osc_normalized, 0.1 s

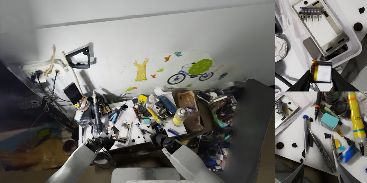R 374 -48 124, 51 30 -81, 50 -87 -1, 50. L 349 221 84, 33 -34 -88, -71 -71 1, 32. Base. Camera 161 59 1023, 51 0 -86, -1 -100 0

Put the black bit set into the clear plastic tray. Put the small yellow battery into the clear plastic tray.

[0.000, 0.000, 0.000, 0.000, 0.000, 0.000, -0.13, 0.013, -0.032, -0.035, 0.028, 0.018, 0.002, 0.60, 0.000, 0.000, 0.000]
